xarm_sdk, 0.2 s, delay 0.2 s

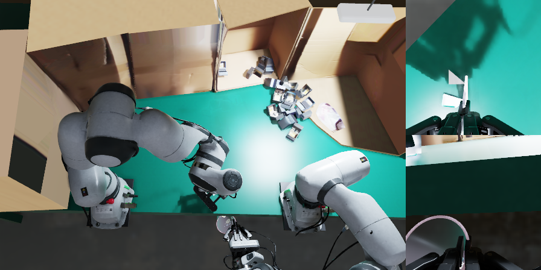R -99 -132 -110, 92 11 -37, 8 -99 -10, 7. L 28 -24 22, 18 15 -97, 69 68 24, 3. Camera -300 29 1284, 42 -1 -91, 2 -100 1
right.set_servo_cartesian([-99.0, -131.6, -110.2, -165.4, -67.6, -8.8])
right.set_gripper_position(63)
left.set_servo_cartesian([28.3, -23.8, 22.2, 166.3, 1.1, 134.1])
left.set_gripper_position(26)

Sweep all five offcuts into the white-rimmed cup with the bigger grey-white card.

right.set_servo_cartesian([-99.0, -131.5, -110.2, -165.3, -67.7, -8.8])
right.set_gripper_position(0)
left.set_servo_cartesian([1.4, -41.6, 16.2, 167.2, 0.2, 135.2])
left.set_gripper_position(0)
